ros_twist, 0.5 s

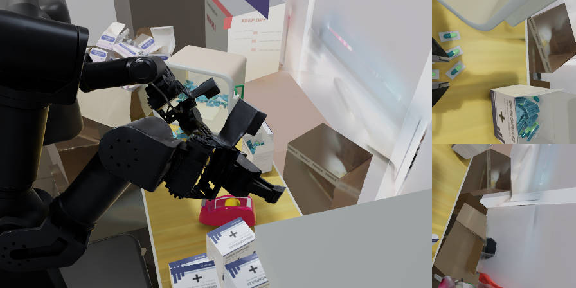R 356 -332 296, 78 20 -59, 26 -97 1, 107. L 387 75 65, 55 -10 -83, -17 -99 0, 23. Camera 55 -836 877, 27 71 -65, 93 -36 0

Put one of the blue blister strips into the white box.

right_twist: {linear: {x: 0.000, y: 0.000, z: 0.000}, angular: {x: 0.00, y: 0.00, z: 0.00}}
right_gripper: {position: 0.107}
left_twist: {linear: {x: 0.003, y: -0.005, z: -0.021}, angular: {x: 0.02, y: 0.03, z: 0.01}}
left_gripper: {position: 0.022}
